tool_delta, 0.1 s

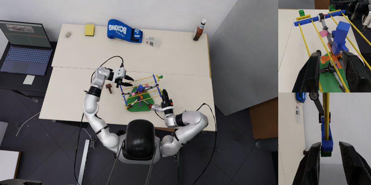R 152 853 305, -17 3 98, -1 -100 3, 26. L -31 816 348, 90 43 -11, -10 -5 -99, 28. Camera 1079, 1 94 33, 100 -1 0

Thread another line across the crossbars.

R497498499501499500501 L494492499513486489491
